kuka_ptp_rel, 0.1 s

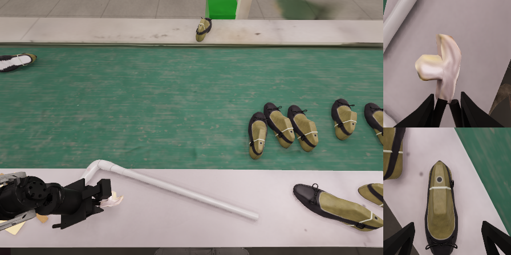R joints -51 -114 80 108 -34 -11 54, 313 -614 172, 16 25 -95, 87 -50 1, 73. L joints 4 104 -46 -136 41 28 21, 273 325 100, 10 -30 -95, -95 -31 -1, 29. Torso joints -336. Base. Head 0 57. Camera 161 62 679, 55 -1 -84, 0 -100 1

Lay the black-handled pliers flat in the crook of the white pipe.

R: GRIP(74.2)
L: PTP_REL {A1 -0.51, A2 -2.69, A3 0.66, A4 -0.38, A5 -1.68, A6 0.83, A7 1.22}
L: GRIP(0.0)
